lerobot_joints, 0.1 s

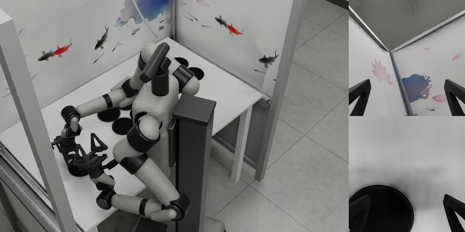R joints -23 9 -49 -92 30 77 6, 463 50 45, 18 21 -96, 77 -64 0, 90. L joints 54 28 11 -139 0 -77 -6, 255 164 359, 37 -35 86, -9 -94 -34, 89. Torso joints 640. Base. Camera -384 1044 1573, 23 -65 -72, -94 -33 0
{"right_j1.pos": -22.5, "right_j2.pos": 9.5, "right_j3.pos": -49.3, "right_j4.pos": -92.4, "right_j5.pos": 29.5, "right_j6.pos": 76.6, "right_j7.pos": 5.5, "right_grip.pos": 100, "left_j1.pos": 54.5, "left_j2.pos": 27.9, "left_j3.pos": 11.5, "left_j4.pos": -139.5, "left_j5.pos": 0.0, "left_j6.pos": -77.1, "left_j7.pos": -5.9, "left_grip.pos": 99, "t1.pos": 640.0, "forward.pos": 0.0, "left.pos": 0.0, "turn_left.pos": 0.0}

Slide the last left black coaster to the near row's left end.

{"right_j1.pos": -22.6, "right_j2.pos": 9.5, "right_j3.pos": -49.3, "right_j4.pos": -92.4, "right_j5.pos": 29.5, "right_j6.pos": 76.6, "right_j7.pos": 5.5, "right_grip.pos": 99, "left_j1.pos": 54.5, "left_j2.pos": 27.9, "left_j3.pos": 11.5, "left_j4.pos": -139.5, "left_j5.pos": 0.0, "left_j6.pos": -77.1, "left_j7.pos": -5.9, "left_grip.pos": 99, "t1.pos": 640.0, "forward.pos": -8.7, "left.pos": 4.5, "turn_left.pos": 0.0}
